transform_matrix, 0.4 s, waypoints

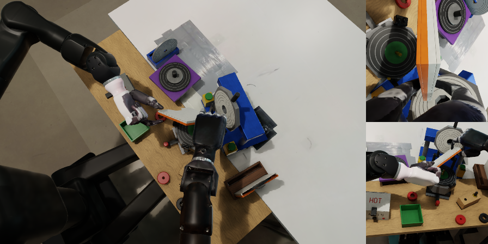R 552 -36 215, 24 49 -84, 55 65 53, 12, tips -19 89 179, -20 123 189, -27 87 128, -44 92 126, -64 97 121. L 452 43 215, 79 -62 -2, -54 -67 -51, 32, tips -2 101 164, -4 156 169, 13 111 115, 30 104 112, 46 110 111. Camera 399 -187 917, 13 24 -96, 85 -52 -1
right matrix: -0.803 0.545 0.240 0.552 0.585 0.649 0.486 -0.036 0.110 0.531 -0.840 0.215; gripper: 0.012; thumb: -0.019 0.089 0.179; index: -0.020 0.123 0.189; middle: -0.027 0.087 0.128; ring: -0.044 0.092 0.126; little: -0.064 0.097 0.121
left matrix: -0.304 -0.536 0.787 0.452 -0.411 -0.672 -0.616 0.043 0.860 -0.511 -0.016 0.215; gripper: 0.032; thumb: -0.002 0.101 0.164; index: -0.004 0.156 0.169; middle: 0.013 0.111 0.115; ring: 0.030 0.104 0.112; little: 0.046 0.110 0.111

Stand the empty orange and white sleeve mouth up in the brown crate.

right matrix: -0.804 0.544 0.239 0.551 0.585 0.649 0.486 -0.036 0.109 0.531 -0.840 0.215; gripper: 0.000; index: -0.020 0.122 0.189
left matrix: -0.306 -0.543 0.782 0.469 -0.410 -0.667 -0.623 0.030 0.859 -0.511 -0.019 0.210; gripper: 0.036; index: -0.004 0.155 0.169
